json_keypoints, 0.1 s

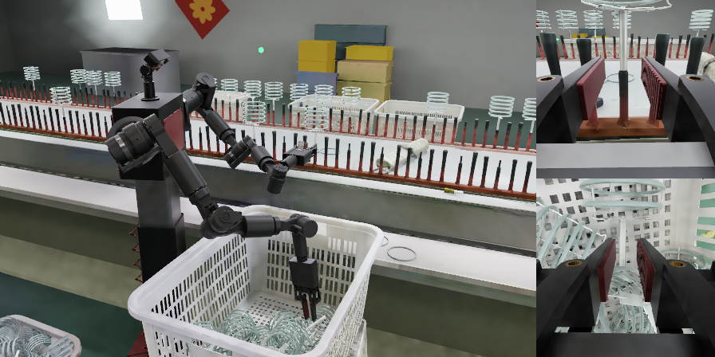R 558 -287 -127, 16 -8 -98, 88 -45 18, 21. L 536 338 323, 31 95 0, 95 -31 0, 36. Camera 551 -1715 915, -9 93 -34, 99 10 0
{"right": {"points": [539.2, -277.0, -8.6, 540.4, -277.7, -130.3, 576.3, -296.1, -122.9]}, "left": {"points": [498.0, 223.9, 323.0, 562.1, 329.0, 323.3, 509.0, 346.6, 323.3]}}

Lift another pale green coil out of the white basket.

{"right": {"points": [549.5, -274.8, -41.3, 549.9, -274.2, -163.1, 586.8, -294.0, -155.7]}, "left": {"points": [498.0, 223.8, 323.0, 562.3, 329.0, 323.3, 508.9, 346.6, 323.4]}}
